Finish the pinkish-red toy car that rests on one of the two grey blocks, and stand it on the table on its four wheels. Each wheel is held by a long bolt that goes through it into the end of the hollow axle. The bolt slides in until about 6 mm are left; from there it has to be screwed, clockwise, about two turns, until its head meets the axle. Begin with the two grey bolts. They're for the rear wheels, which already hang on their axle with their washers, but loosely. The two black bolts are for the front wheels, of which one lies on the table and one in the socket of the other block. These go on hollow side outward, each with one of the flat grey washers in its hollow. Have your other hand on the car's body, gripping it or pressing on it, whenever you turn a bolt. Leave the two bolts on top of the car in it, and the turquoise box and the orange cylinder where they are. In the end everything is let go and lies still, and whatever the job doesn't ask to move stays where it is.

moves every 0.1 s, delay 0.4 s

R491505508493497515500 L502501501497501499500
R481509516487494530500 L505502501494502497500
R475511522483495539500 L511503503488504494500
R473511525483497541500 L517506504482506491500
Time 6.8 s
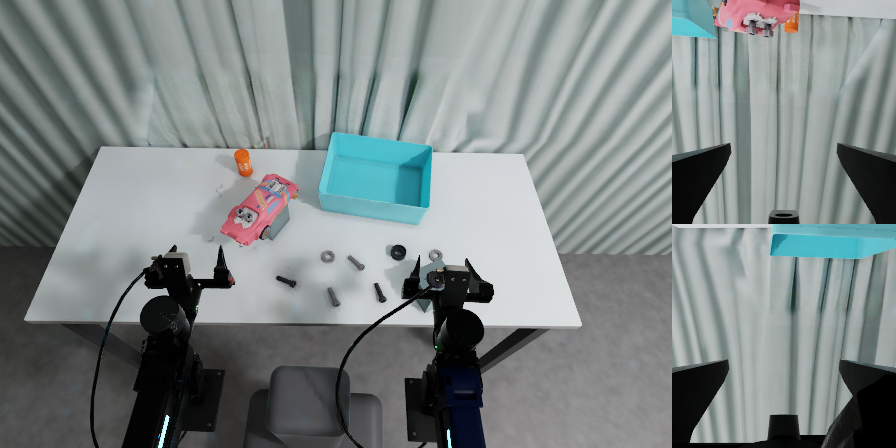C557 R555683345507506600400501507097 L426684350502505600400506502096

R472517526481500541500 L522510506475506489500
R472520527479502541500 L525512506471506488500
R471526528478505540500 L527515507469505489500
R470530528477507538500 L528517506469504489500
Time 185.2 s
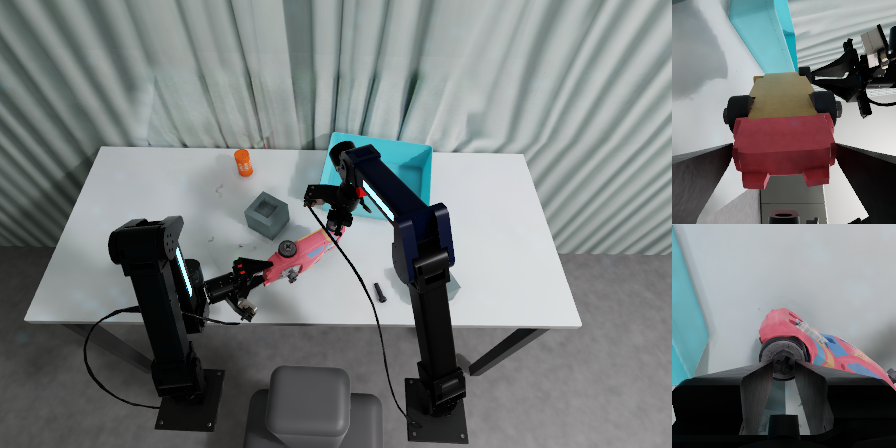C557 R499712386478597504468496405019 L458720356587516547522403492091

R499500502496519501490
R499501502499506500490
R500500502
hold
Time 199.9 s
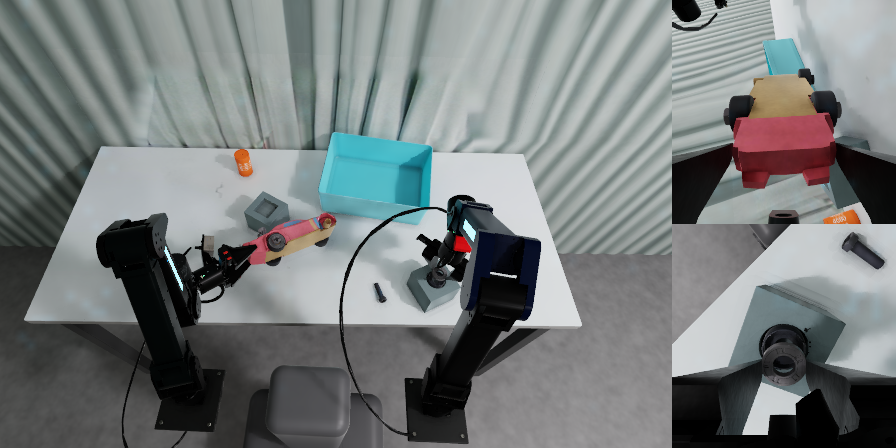C557 R565725356500600498426501567037 L449718365578515561474596509091

R500497501
hold
hold
hold
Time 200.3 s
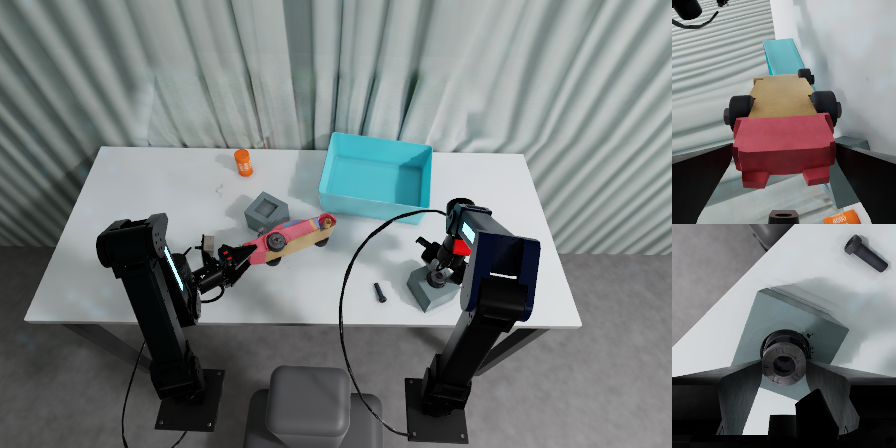C557 R565726355500600499426500567037 L449718365578515561474596509091

R501502500
R500505500
R500507499
R500508499
R500508500
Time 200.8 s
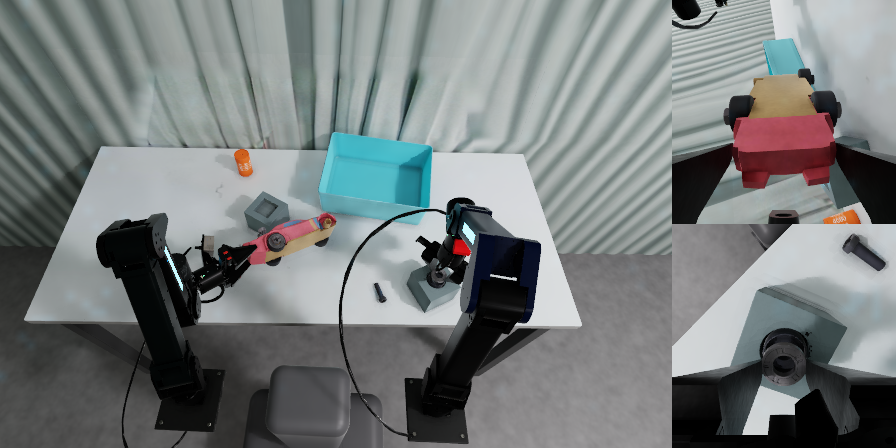C557 R565726355500600500426500567037 L449718365578515561474596509091

R500508501
R501506500
R501503499
hold
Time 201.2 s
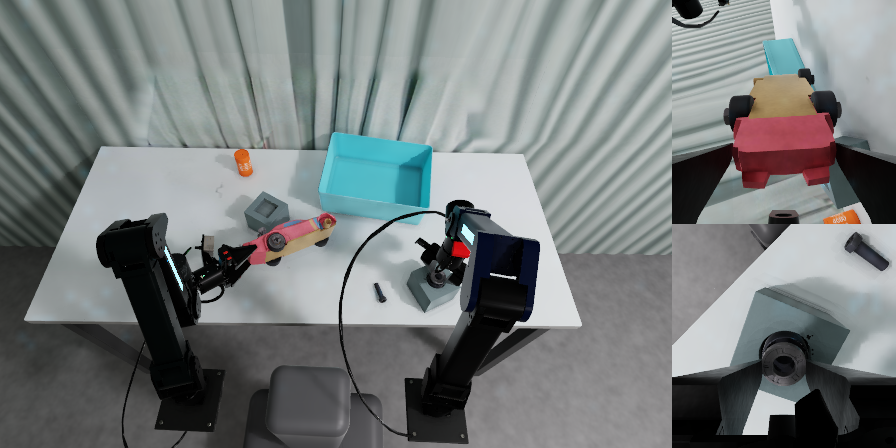C557 R565728355500600500426500567037 L449718365578515561474596509091

hold
R501501500499500501518
R501501499499500501518
R500501499500500501516
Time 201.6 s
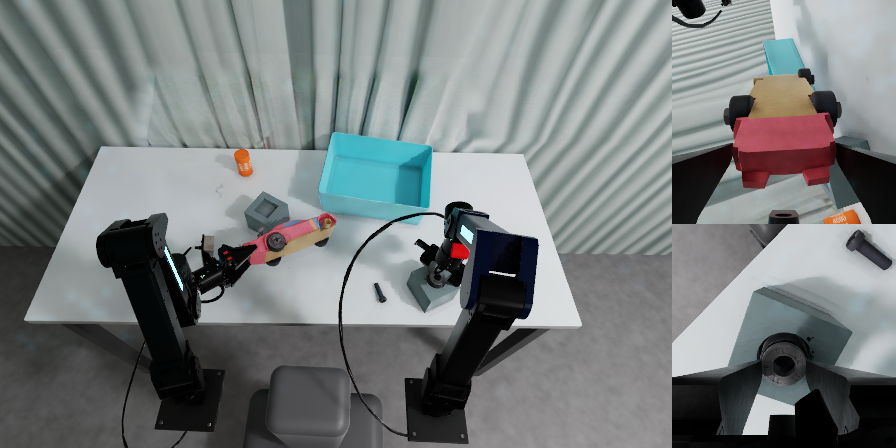C557 R565729355500600500426500567037 L449718365578515561474596509091

hold
hold
hold
hold
R500501501
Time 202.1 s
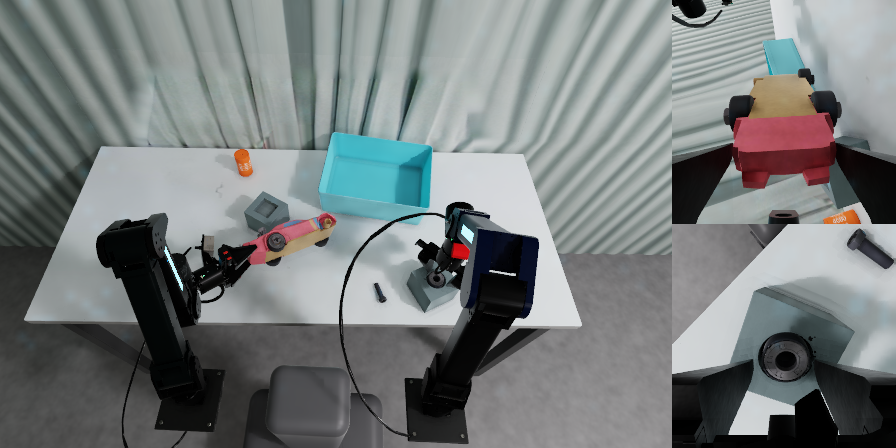C557 R565730355499600499427500568053 L449718365578515561474596509091

R500504501
R500506501
R500508500
R500506499
R500503499
R500502499
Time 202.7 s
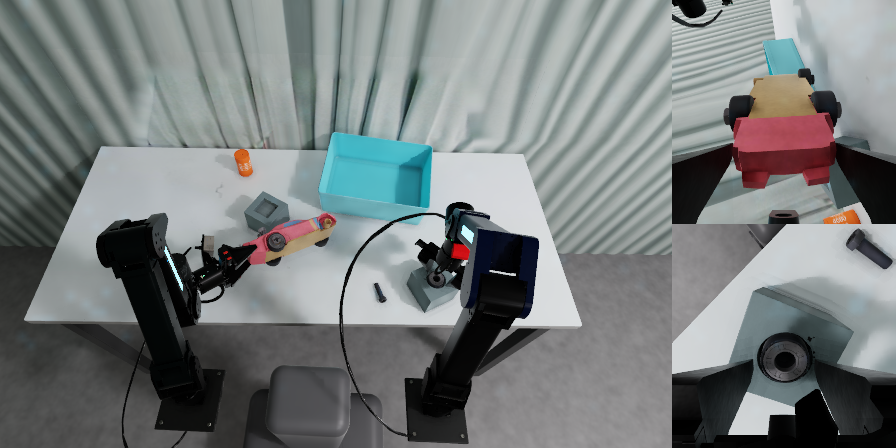C557 R565730355499600500426499568054 L449718365578515561474596509091

R500502499
R500502499
R500502499
R500502499
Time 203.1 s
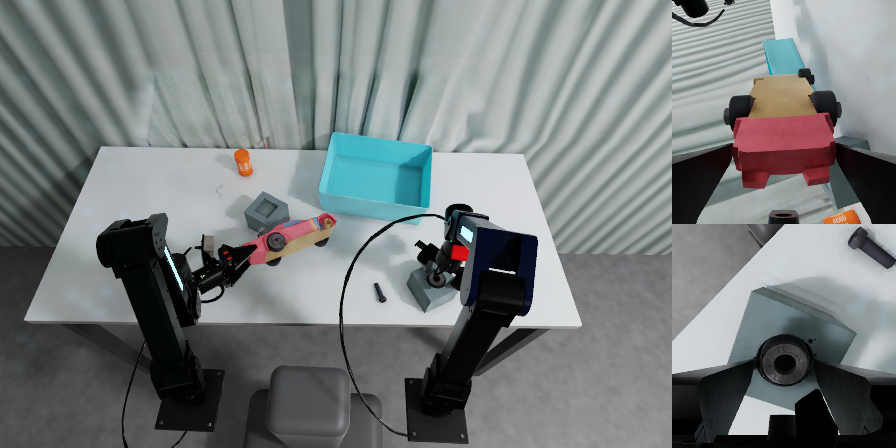C557 R565731356499600500426499568054 L449718365578515561474596509091

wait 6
R500502500499500500460
R500502500499500500460
R498501500500500500460
R498500500500500500460
R498500500500500500460
R498489501
R498479501
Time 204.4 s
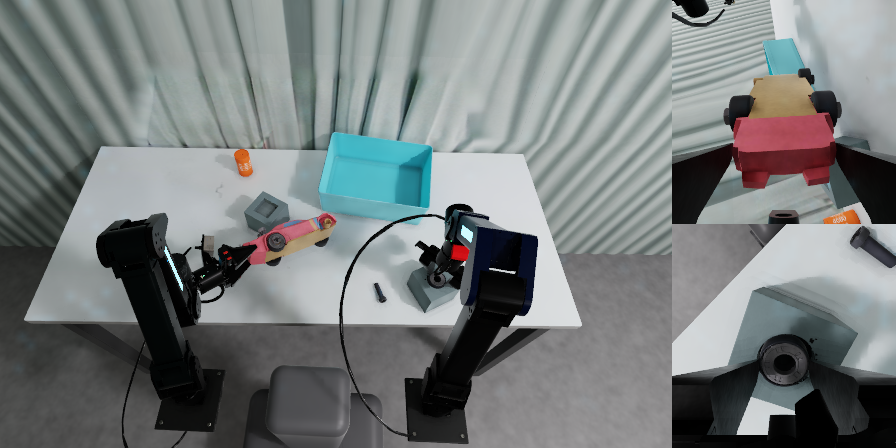C557 R565731355499600500427500568044 L449718365578515561474596509091

R492470507501497501490 L500501499501501501490
R487468513501494501490 L501501499502501502490
R479473518501492502490
R475477521502490502490
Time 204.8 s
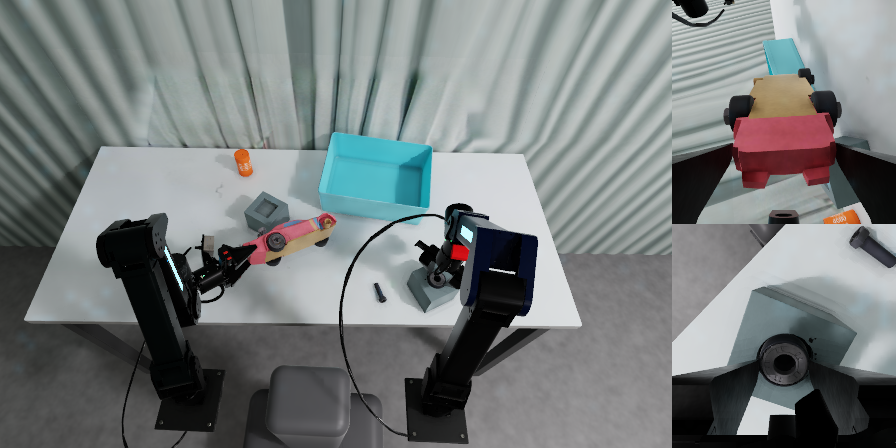C557 R565730356500600500426500568044 L449718365578515561474596509091

R475482519502491502490
R474484519501490503490
R471486520502490503490
R469487521502489503490
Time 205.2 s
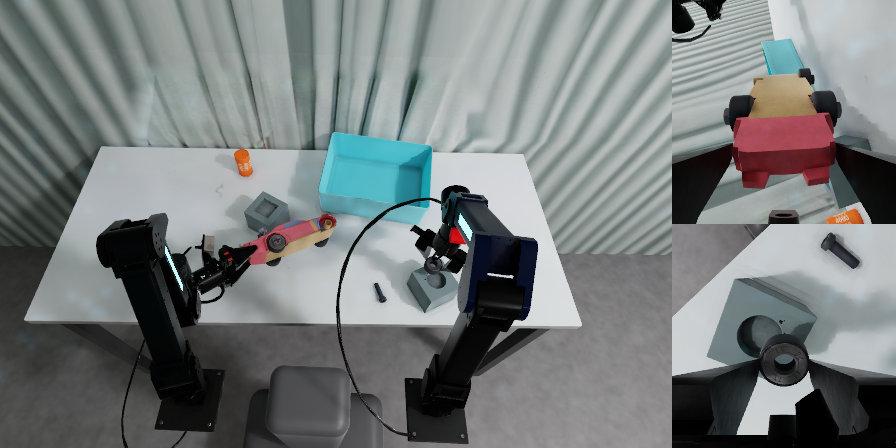C557 R560720362498600503422497562044 L449718365578515561473596511091

R476490515501492502490
R476490513501492502490
R472488513502491502490
R465486516503489503490
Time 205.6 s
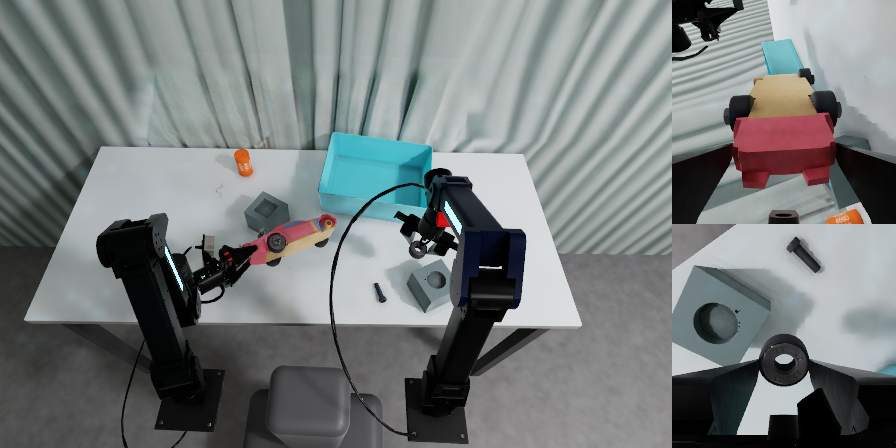C557 R550715370494600506415492551044 L449718365578515561473596511091

R473489512502491502490
R474491509501492502490
R470489509501491502490
R463487511502489503490
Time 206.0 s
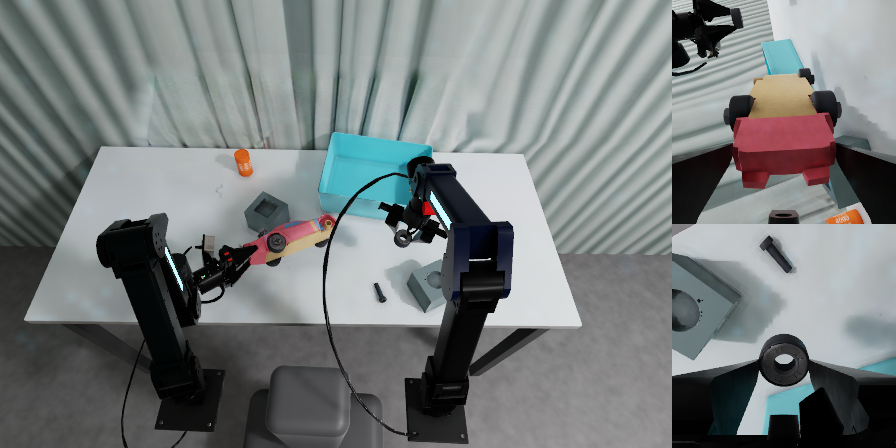C557 R540711376491599507410488541044 L449718365578515561473596511091

R471490508501491502490
R472491505501492502490
R469490504501491502490
R462487505502489503490
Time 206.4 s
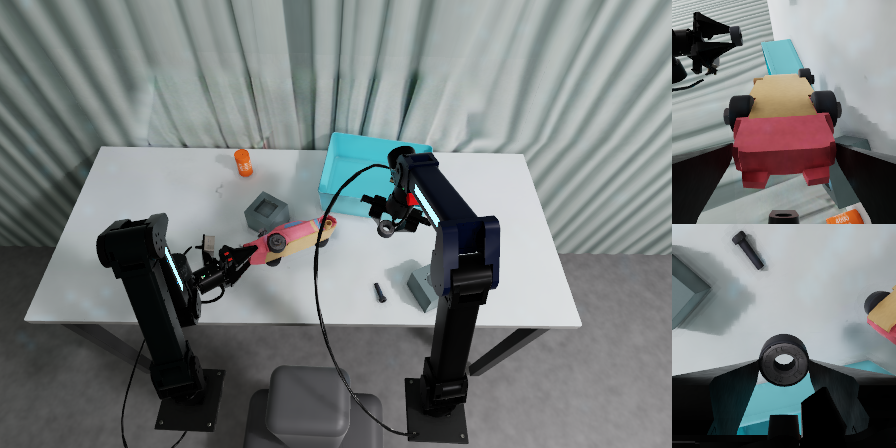C557 R529708381487599509406485530044 L449718365578515561473596511091

R470490503501492503490
R474493501501493502490
R475495501501493502490
R474495501501493502490
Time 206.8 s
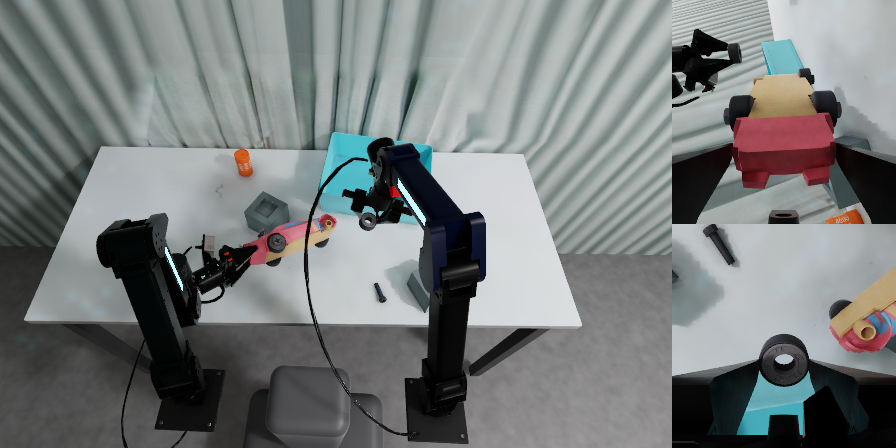C557 R518705383483598509403482518044 L449718365578515561473596511091

R477496500501494502490
R486496500500496501490
R488499500500497501490
R490501500
